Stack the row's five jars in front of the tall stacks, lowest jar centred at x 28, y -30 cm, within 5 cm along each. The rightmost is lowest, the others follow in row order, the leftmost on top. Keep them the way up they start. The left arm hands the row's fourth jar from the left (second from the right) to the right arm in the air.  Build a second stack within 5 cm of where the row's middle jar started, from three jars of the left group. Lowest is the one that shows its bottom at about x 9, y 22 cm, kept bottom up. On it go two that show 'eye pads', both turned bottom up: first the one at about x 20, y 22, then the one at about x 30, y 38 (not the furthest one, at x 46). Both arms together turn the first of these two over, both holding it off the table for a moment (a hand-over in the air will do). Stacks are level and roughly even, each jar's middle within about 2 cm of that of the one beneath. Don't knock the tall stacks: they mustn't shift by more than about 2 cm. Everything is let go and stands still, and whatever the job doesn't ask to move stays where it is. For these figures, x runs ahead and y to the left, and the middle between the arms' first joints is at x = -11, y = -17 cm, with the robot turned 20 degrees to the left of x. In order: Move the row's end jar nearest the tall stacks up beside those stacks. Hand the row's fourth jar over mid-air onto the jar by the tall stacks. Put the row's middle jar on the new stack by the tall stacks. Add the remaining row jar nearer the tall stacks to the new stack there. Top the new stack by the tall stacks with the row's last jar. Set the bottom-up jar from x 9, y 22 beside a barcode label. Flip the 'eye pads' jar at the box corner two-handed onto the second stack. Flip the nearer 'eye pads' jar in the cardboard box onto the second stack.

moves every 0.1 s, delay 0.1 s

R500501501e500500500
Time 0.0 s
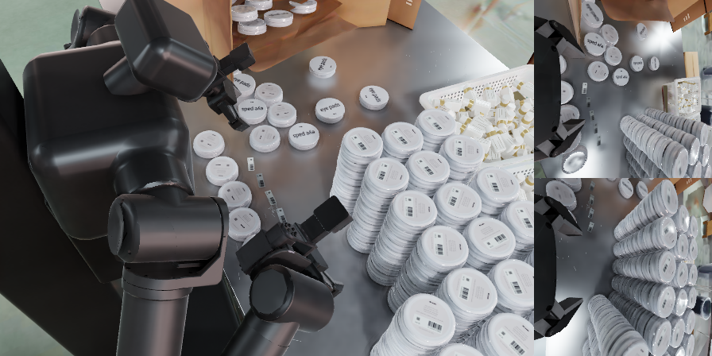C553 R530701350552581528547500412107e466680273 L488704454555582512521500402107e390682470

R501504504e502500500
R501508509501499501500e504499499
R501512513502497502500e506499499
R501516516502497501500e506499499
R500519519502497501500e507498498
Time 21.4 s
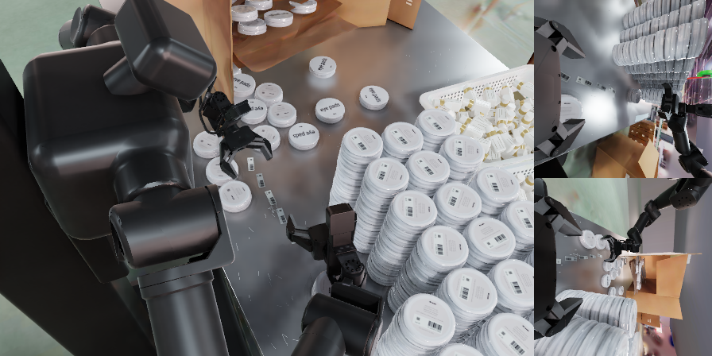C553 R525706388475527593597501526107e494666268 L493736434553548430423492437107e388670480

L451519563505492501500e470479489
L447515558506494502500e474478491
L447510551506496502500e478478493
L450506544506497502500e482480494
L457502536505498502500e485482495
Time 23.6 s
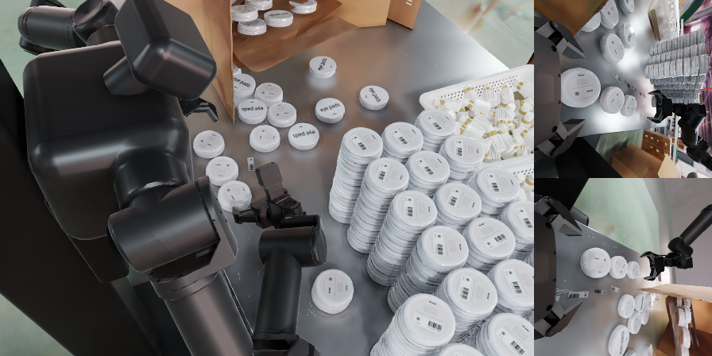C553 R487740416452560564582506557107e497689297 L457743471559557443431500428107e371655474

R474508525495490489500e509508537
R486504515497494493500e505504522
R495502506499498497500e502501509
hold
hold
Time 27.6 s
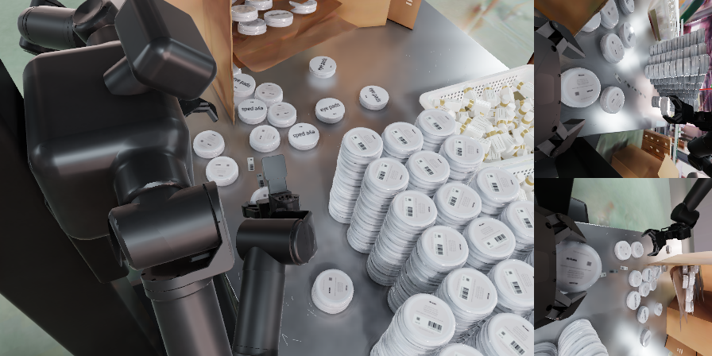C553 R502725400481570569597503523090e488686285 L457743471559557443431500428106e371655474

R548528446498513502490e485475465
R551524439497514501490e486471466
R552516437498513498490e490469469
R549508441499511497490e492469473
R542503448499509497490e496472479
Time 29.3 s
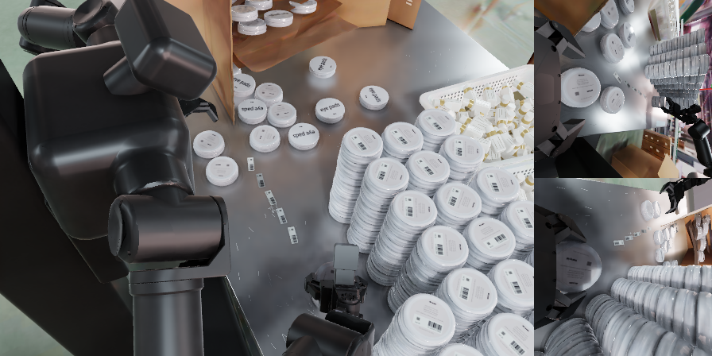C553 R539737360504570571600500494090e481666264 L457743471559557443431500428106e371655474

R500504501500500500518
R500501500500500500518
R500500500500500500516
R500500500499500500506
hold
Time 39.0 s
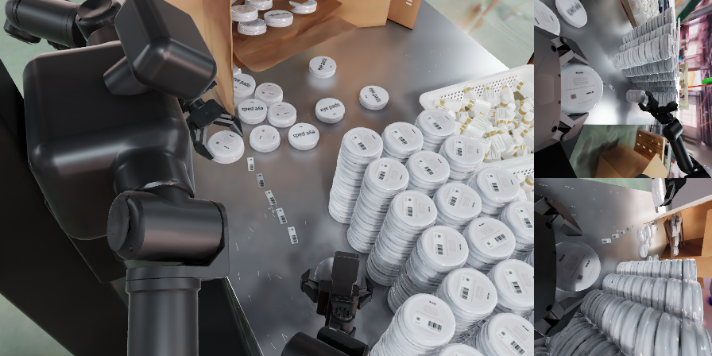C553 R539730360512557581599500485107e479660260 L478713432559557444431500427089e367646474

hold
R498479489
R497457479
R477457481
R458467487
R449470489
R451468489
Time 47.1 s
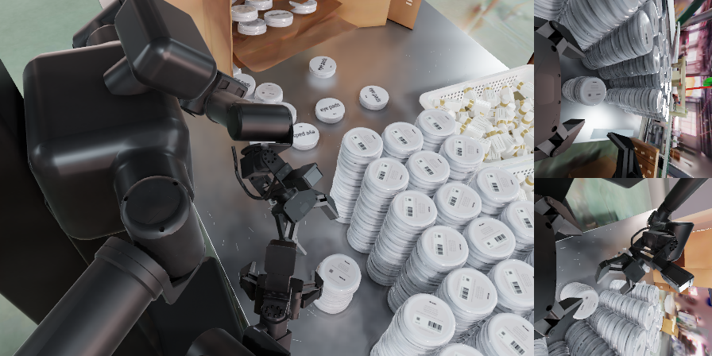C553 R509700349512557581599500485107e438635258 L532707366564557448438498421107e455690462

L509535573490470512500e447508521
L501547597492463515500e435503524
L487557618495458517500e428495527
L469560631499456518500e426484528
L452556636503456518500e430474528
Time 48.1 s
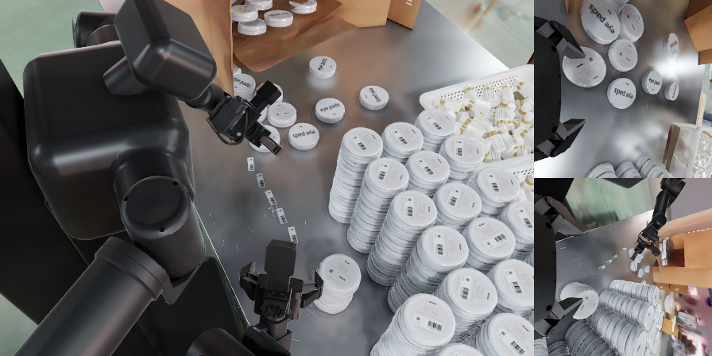C553 R509700349512557581599500485107e438635258 L503744470548581532561495421107e402675484

L488501516502496502500e495493503
L498500505
L500501500
hold
hold
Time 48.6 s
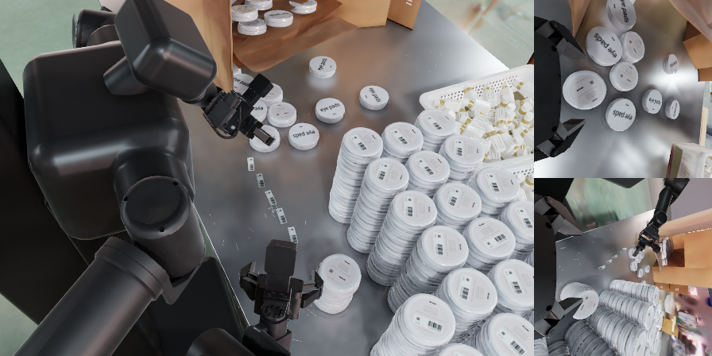C553 R509700349512557581599500485107e438635258 L497744477544582538566500425107e399671486

L502506502
L505511503
L506513504
L506513504
L506513504
L506513503
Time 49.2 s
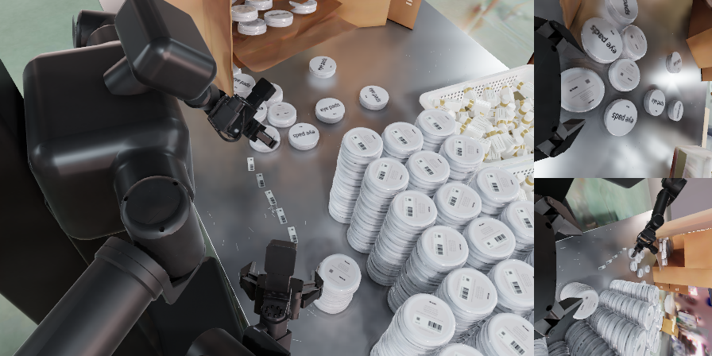C553 R509700349512557581599500485107e438635258 L500750479544582538566500425107e400674485

L506512503
L504507502500500501460
L502502501500500500460
L501500500500500500460
L500500500500500500464
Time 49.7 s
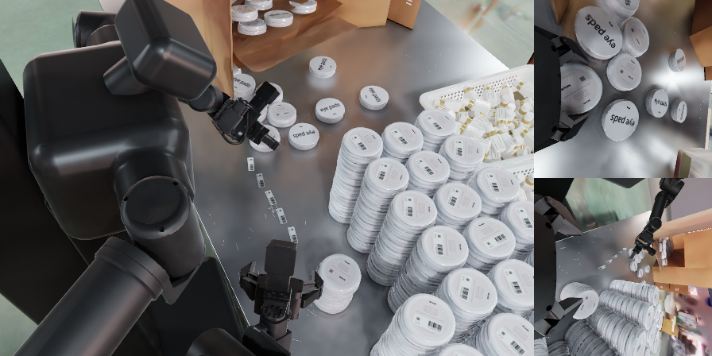C553 R509700349512557581599500485107e438635258 L502753480543582538566500425090e402677483

L500500500500499500464
L500500500500499500464
L500476500
L500452500
L503463502
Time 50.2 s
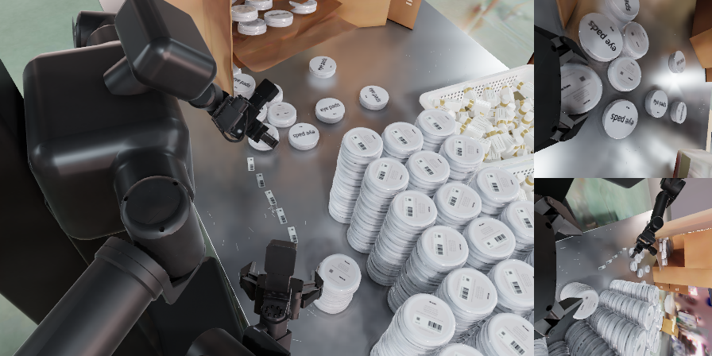C553 R509700349512557581599500485107e438635258 L501748480542583538567500426090e402675484

L502488501
hold
hold
hold
L498502492500503500490e499500499
L493509473501508501490e498504496
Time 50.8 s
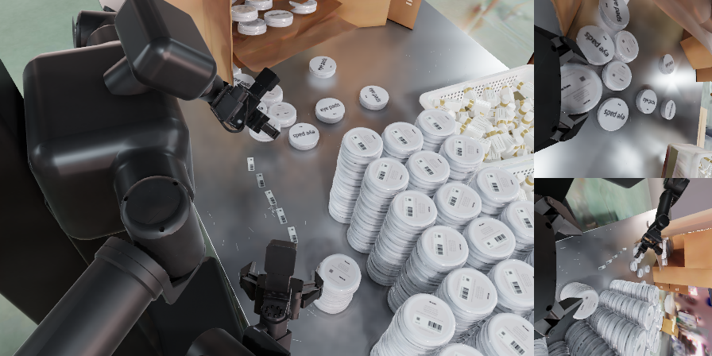C553 R509700349512557581599500485107e438635258 L501742480543582538566500425090e401672487

L486517447501515503490e496510490
L479521424499521503490e495514486
L475518412498523501490e493514484
L471512410498523501490e493514482
L472505416497521500490e493513483
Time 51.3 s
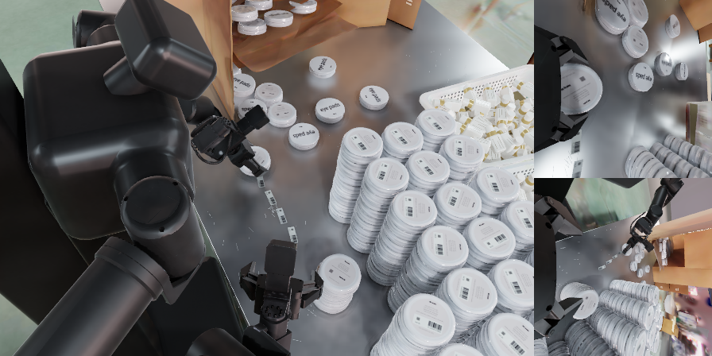C553 R509700349512557581599500485107e438635258 L493749449552582525539503408090e399676482

L477500433496516499490e494510486
L485499457497510500490e496506491
L493499482499504500490e499503496
L499499495
hold
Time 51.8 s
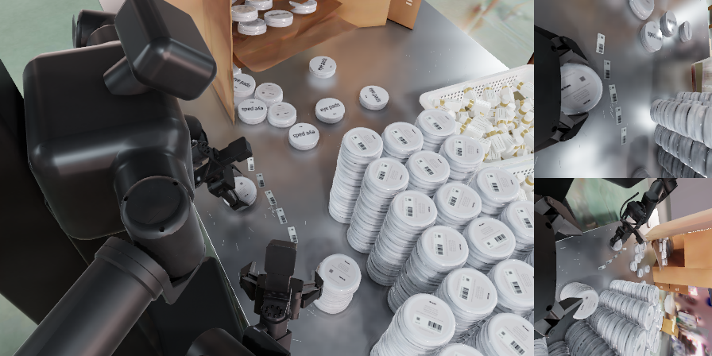C553 R509700349512557581599500485107e438635258 L486749426556582511519500402090e397680477

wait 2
L500505499
L501511499
L500511499
L500507500
L501505500
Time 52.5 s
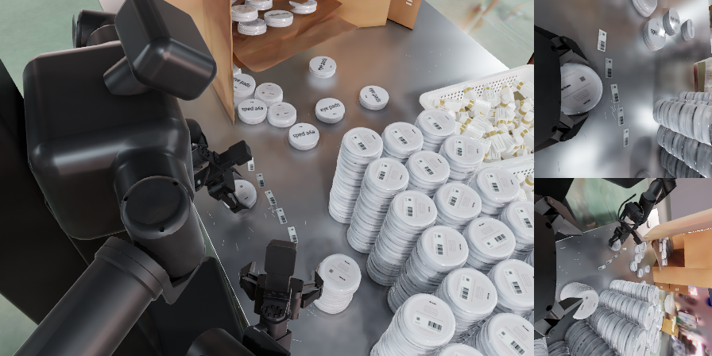C553 R509700349512557581599500485107e438635258 L486752426556582512520500402090e397681476

L500503500500500500517
L500501499499500500517
L501501499499500500515
L500501500500500500506
hold
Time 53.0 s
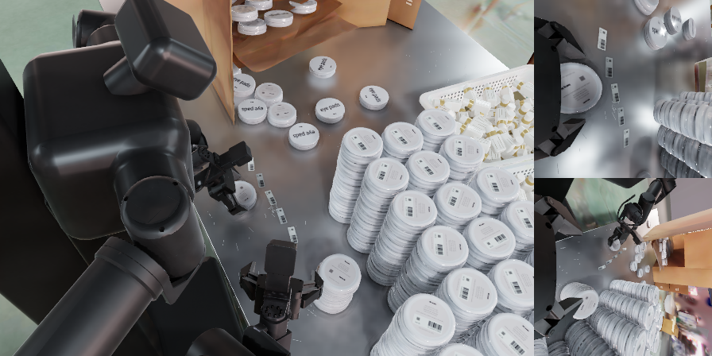C553 R509700349512557581599500485107e438635258 L486753425556582511520500402106e397681476

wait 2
L489479498
L479457496
L485469496
L495491498
hold
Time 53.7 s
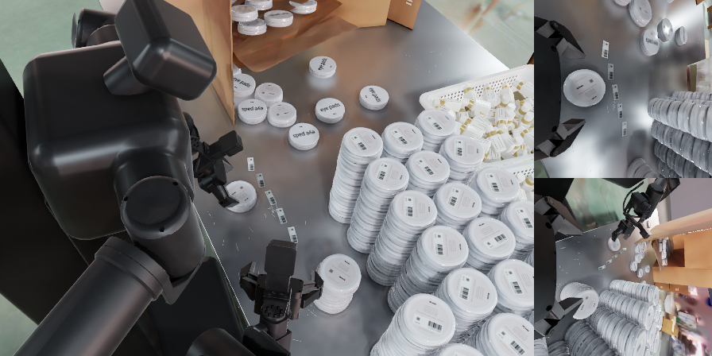C553 R509700349512557581599500485107e438635258 L481743424557582511520500402106e395677479

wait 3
L506502506501498499500e503503499
L522508521503492497500e510509497
L544513543506484494500e520516496
L561512561508478490500e530520495
L570507573509475488500e537521495
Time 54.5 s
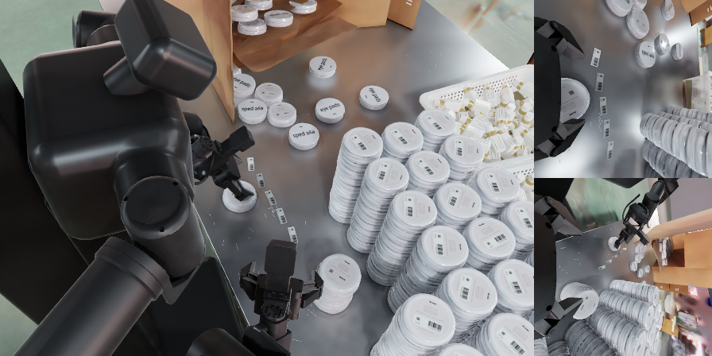C553 R509700349512557581599500485107e438635258 L489746433557579521531503405106e398679479

L571501578508473487500e542519495
L567492577507473486500e544515496
L556487568506476488500e541511497
L542486552504482490500e534507498
L526489532502489493500e522503499
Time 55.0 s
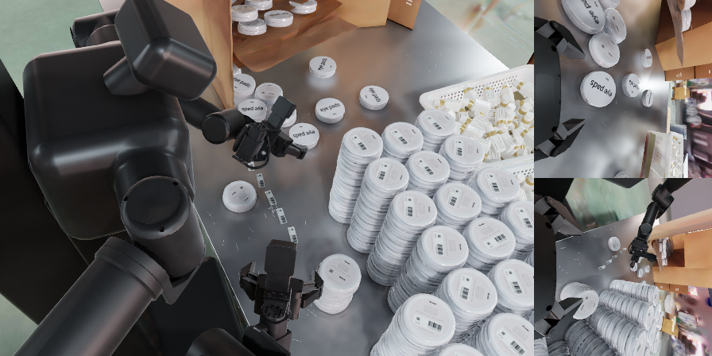C553 R509700349512557581599500485107e438635258 L522745474553560560574502433106e418688476

L511496512501496498500e510501499
L503500501
hold
hold
hold
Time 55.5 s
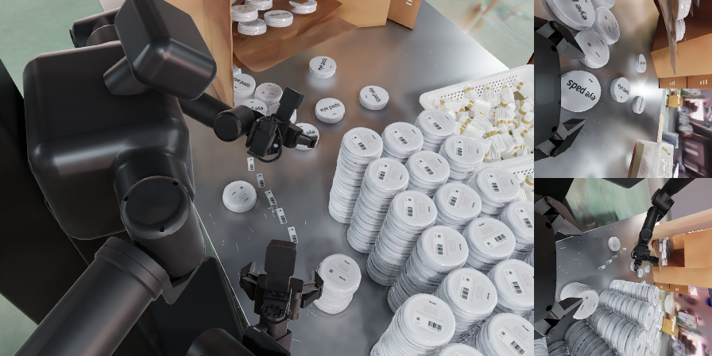C553 R509700349512557581599500485107e438635258 L527743480551557564578500437106e423688476

L503505501
L505511503
L505513503
L505513503
L506513503
L506513504
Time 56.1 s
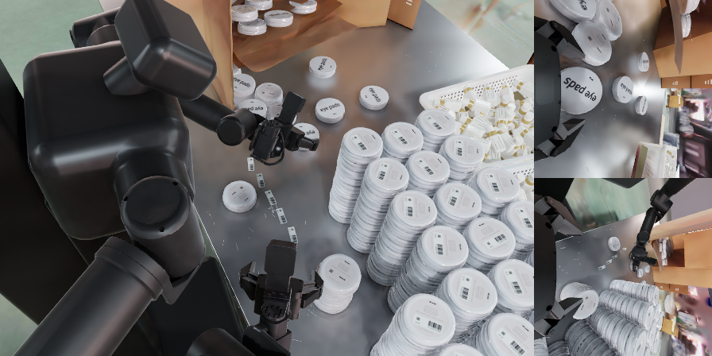C553 R509700349512557581599500485107e438635258 L529748481551557564578500437106e425690474

L505511503
L502505501500500499460
L501501500500500499460
L501500499500500500460
L500501499500500500464
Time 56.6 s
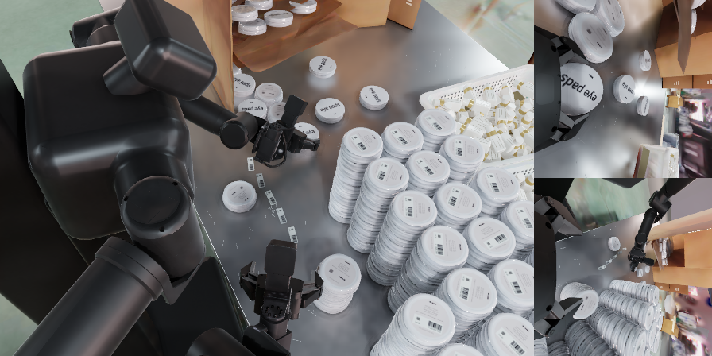C553 R509700349512557581599500485107e438635258 L530751483551557564578500438090e426691473

L500501499499500500464
L500501499499500500464
L500477499
L500453499
L503461502
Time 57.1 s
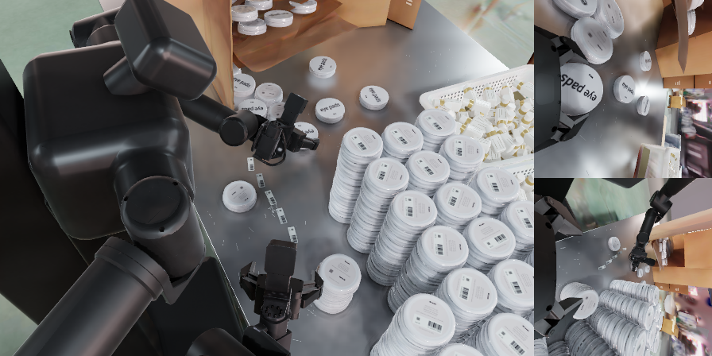C553 R509700349512557581599500485107e438635258 L529747482550559564578501438090e425690474

L504484502e498499501
L500498501e498502497
hold
L501498500
L501498500
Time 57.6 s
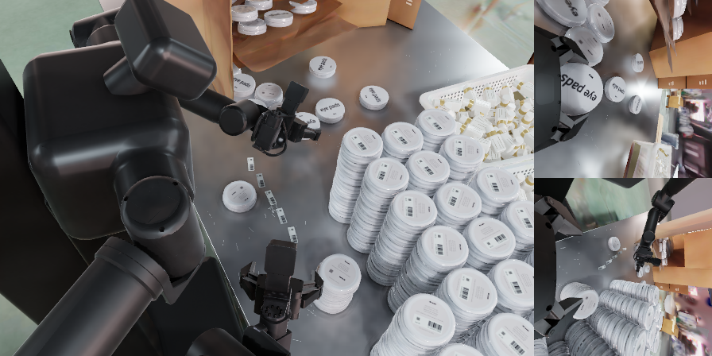C553 R509700349512557581599500485107e438635258 L530740482551558564578500438090e424688477

hold
hold
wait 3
R501500501501500501500e501501500
R501499504503501502500e501505500
R502498509506503503500e500510501
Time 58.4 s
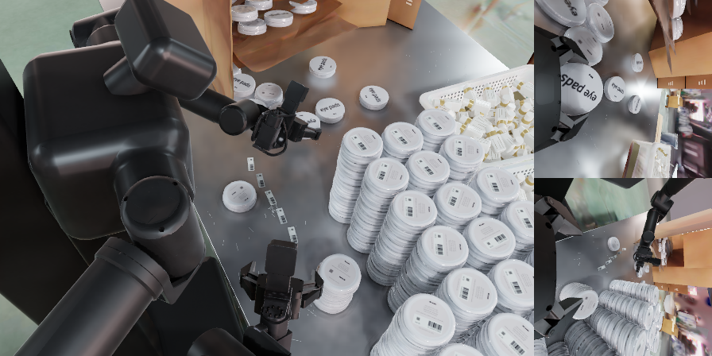C553 R509699349512556582599501485107e438636258 L530740482551557564578500438090e424688477

R503497514511504504500e500515502
R504495517514505506500e501520503
R505494520516506507500e502524505
R507491524519506508500e503528506
R508490526522506510500e505532507
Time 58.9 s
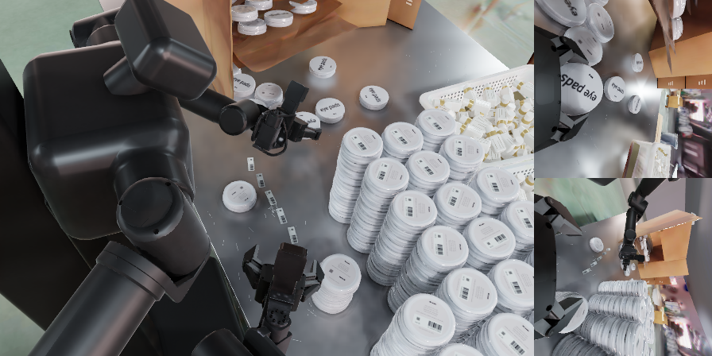C553 R510697356514541590597513479107e438643259 L530740482551557564578500438090e424688477

R510489528523507510500e508534509
R510489529524506512500e510535511
R510489530525505513500e513537512
R511490531524505514500e516537514
R510492532524503515500e519536516
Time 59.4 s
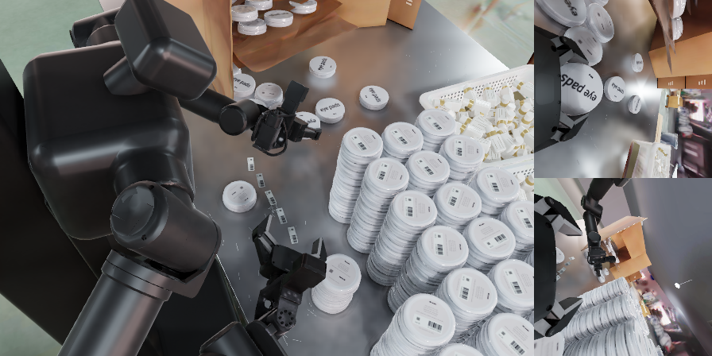C553 R515691372521500598587546481107e443662264 L530740482551557564578500438090e424688477

R509494533523502516500e522536517
R508499535521501517500e524534518
R506502536519499518500e527532519
R504507537517498518500e529529520
R502510537514497517500e530526520
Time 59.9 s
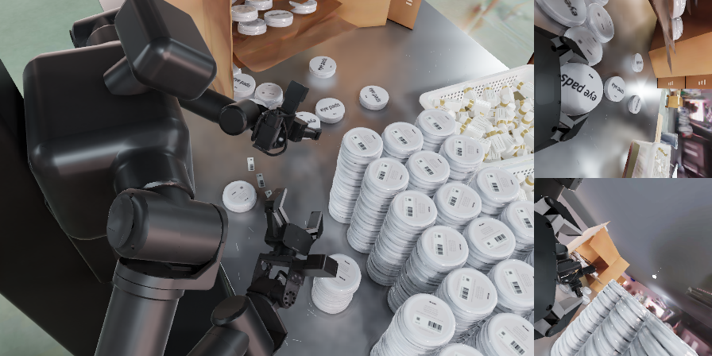C553 R519690387528473592569573500107e453677272 L530740482551557564578500438090e424688477

R498515538511496517500e531522520
R496519537508495517500e532519520
R493524536505494516500e532515519
R492526534502494514500e531513518
R490528531499494512500e530510517
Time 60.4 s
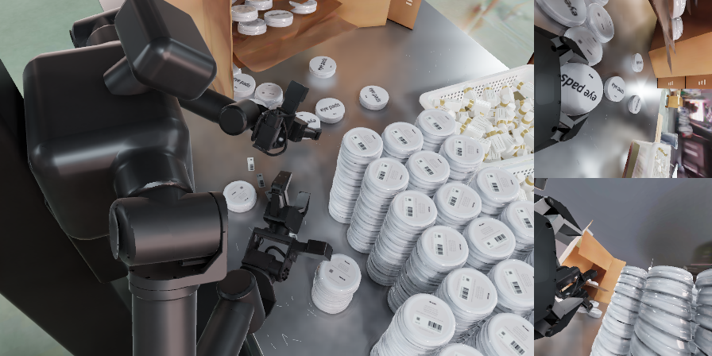C553 R518700407533468589539590518107e469688283 L530740482551557564578500438090e424688477

R490530527497495511500e529507515
R490531522496495510500e527505514
R491529518496495508500e524503512
R493528514495496506500e521502511
R494525510495497504500e518500509
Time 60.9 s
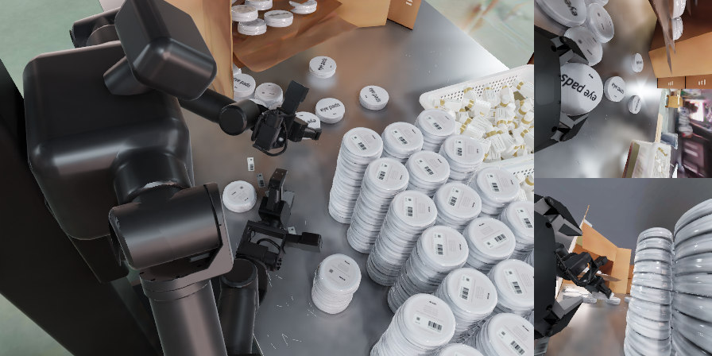C553 R514714417532478592520597516107e481691290 L530740482551557564578500438090e424688477

R496520506495497503500e515500507
R498515504496498502500e511499504
R500509502e507500503
R500505501e503500502
hold
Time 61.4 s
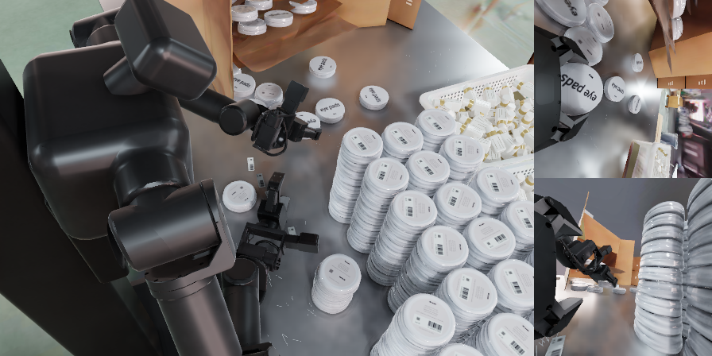C553 R512723420529486595515598510107e487691293 L530740482551557564578500438090e424688477

hold
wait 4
L500501495498500500490e500502498
L498504482490498498490e497506492
L495506464479495496490e492511484
L492506450470491495490e488514477
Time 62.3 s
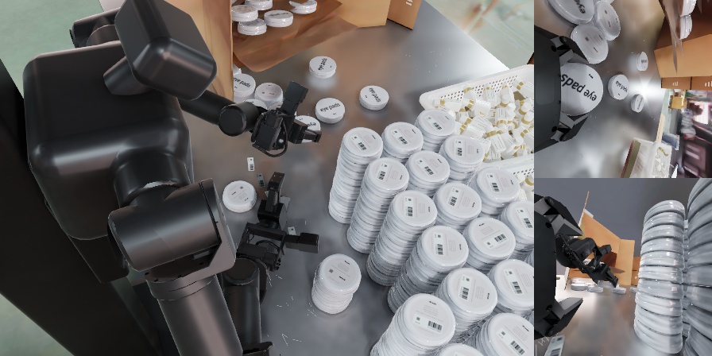C553 R512723421529486595515598510107e488691293 L530740479551561561579495439090e424689475

L489502441464488494490e484516470
L485498438459485494490e478516465
L481494440456483495490e474515461
L479488446455481496490e471511458
L477483454456479497490e470508456
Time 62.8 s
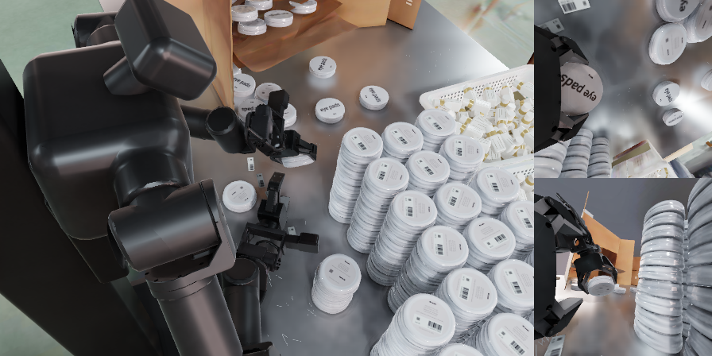C553 R512723421529486595515598510107e488691293 L524741449550584521586455477090e415697459

L476481463459478498490e470504457
L477481472462479500490e472500459
L478482479468482501490e475497463
L481484487475484501490e479495470
L484489491481488501490e483495477
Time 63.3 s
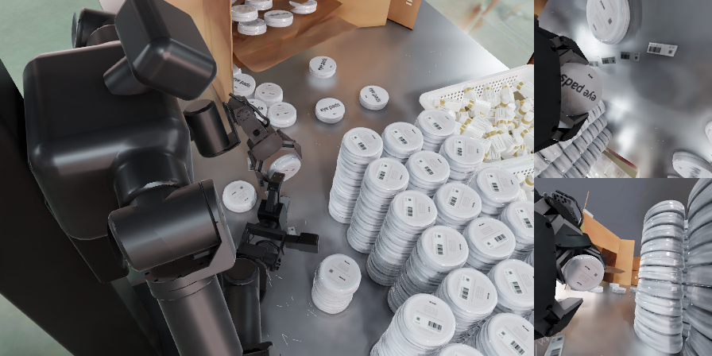C553 R512723421529486595515598510107e488691293 L513730429554581475579461547090e401699437

L491493496489493500490e490496486
L496498499496497500490e496498495
hold
hold
hold
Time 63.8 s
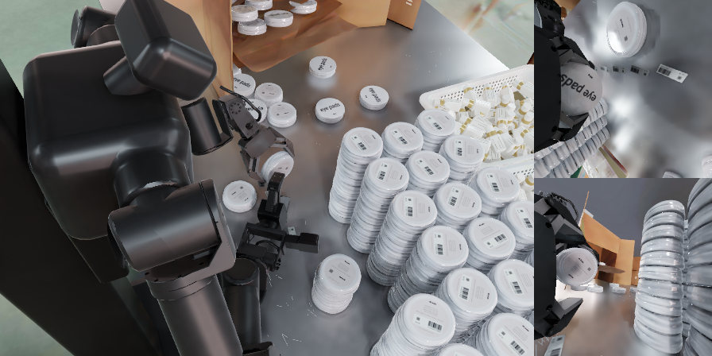C553 R512723421529486595515598510107e488692294 L509728427556577470575469559090e397697432

hold
R498500506 L501500496
R497499511 L502500492
R496498514 L503500489e504501515
R497499514 L503500489e505501522
R496499513 L503499490
R498500507500500500460 L502499493
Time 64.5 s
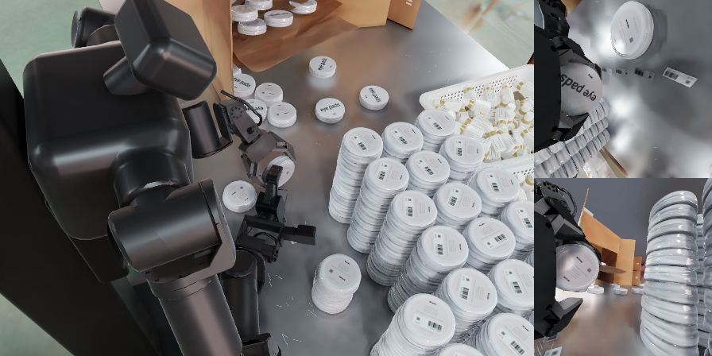C553 R510723426529486595515598510107e487694297 L510728423556577470575469559090e398697436

R499500502500500500460 L501500498e502500506
R500500500500500500460 Le502500506
R500499500500500500465
R500499500500499500465
R500499500500499500465
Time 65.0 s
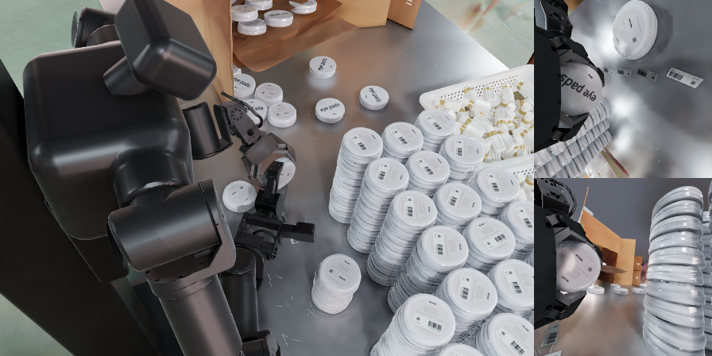C553 R510723427529487595515598510089e487694299 L510728422556577469575469559090e398698437

hold
hold
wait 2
L500500500500501500517
L500500500500500500517
L500500501500500500515
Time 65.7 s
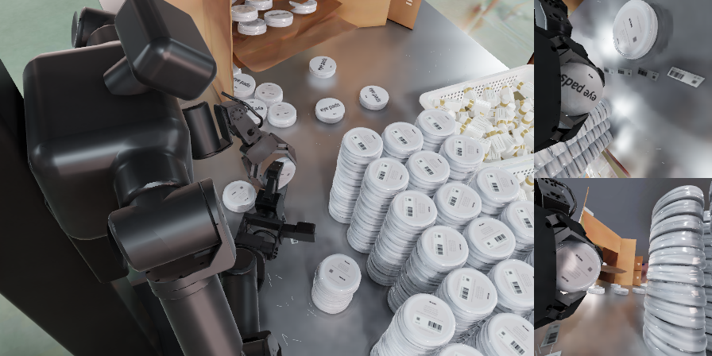C553 R510723427529487595514599510089e487694298 L510728422556577469575469558096e398698438

L500500501500500500506
hold
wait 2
R507488485 L488481506
R514475470 L475461512
R511482478 L483472508
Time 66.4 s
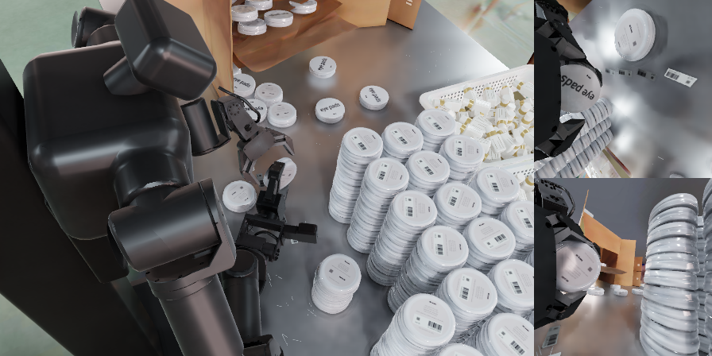C553 R512720423529487595514598510089e488692296 L507723424556577469575469558106e397697439

R502494494 L495492502e498497510
R497500500 Le501499508
R498501500
hold
hold
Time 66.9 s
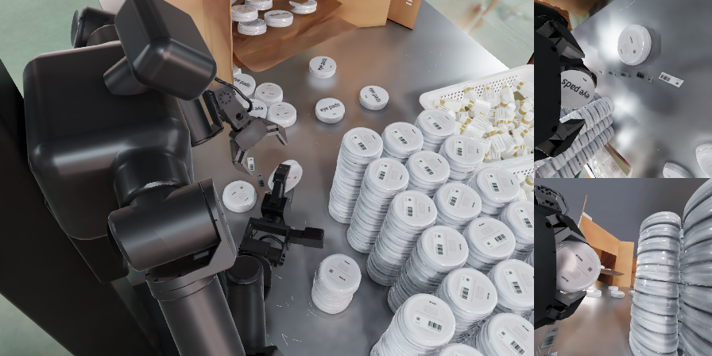C553 R514716420529486595515598510089e490689290 L504718425556577469575469558106e395696442

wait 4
L502501503502500500500e502501501
L509506511507501499500e506502504
L519513521514503497500e512504508
L528517532522504496500e518505511
L535519542529505496500e524506514
L541519547533508496500e528506517
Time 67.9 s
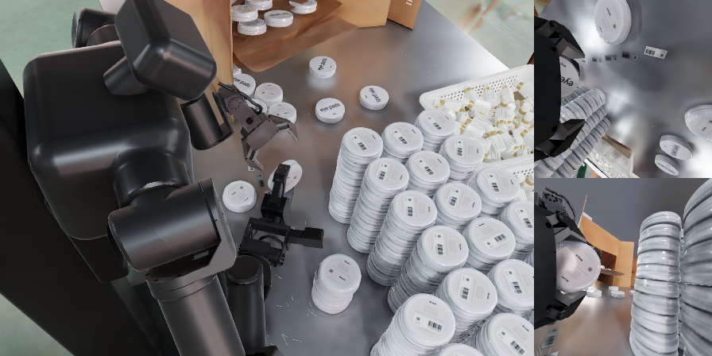C553 R514716420529486595515598510089e490689290 L513723436559580487575451544106e401697446

L544519551536510497500e531504519
L545518555538511499500e533503520
L544518557540513502500e535500521
L541517559540514505500e535498522
L536518560538513508500e535495522
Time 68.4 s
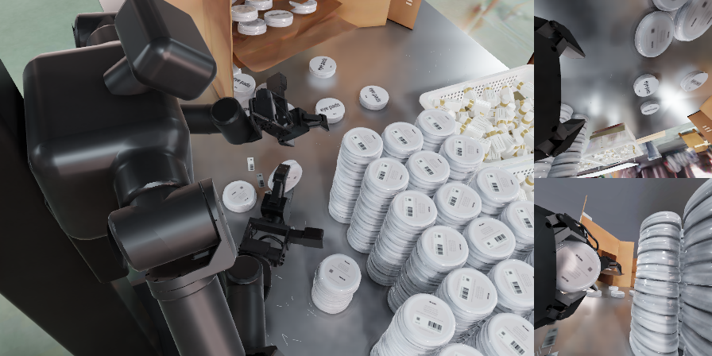C553 R514717420529487595515598510089e490689290 L536732464563572529578438486106e417698455

L531517561536512511500e534493521
L524517561533511514500e532492519
L517515560529509515500e529491517
L510513556524506515500e524491515
L506510548518504513500e520491512
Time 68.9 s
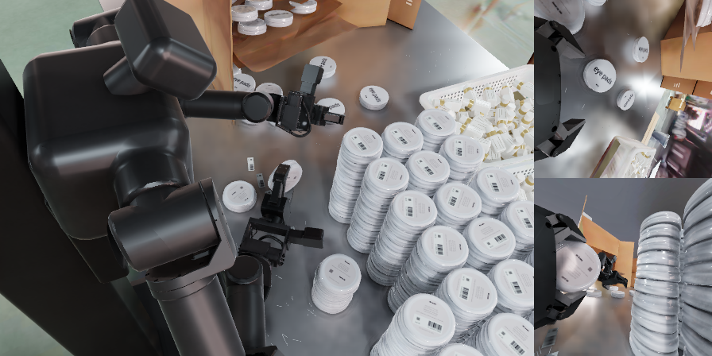C553 R514717420529487595515598510089e490689290 L548740492558561555579475444106e431695465

L503506536513503510500e514493509
L500504522508501507500e508496505
L499502509503500503500e503498502
L499502502
L499502501
